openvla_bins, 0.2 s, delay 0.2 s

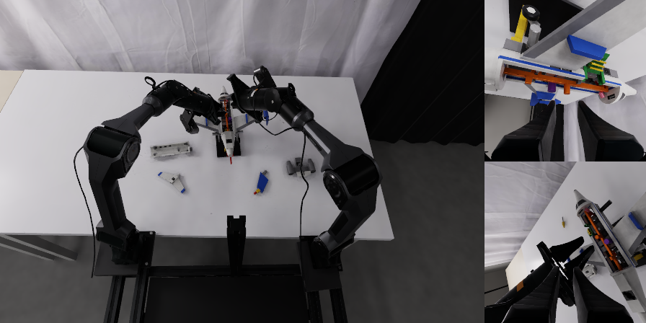R -28 -191 853, -56 -17 81, 52 68 51, 16. L -78 -178 963, 59 7 81, -50 -76 42, 25. Camera 918, 2 -49 -87

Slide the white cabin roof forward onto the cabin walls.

128 128 128 128 128 128 42 107 134 122 126 128 130 138
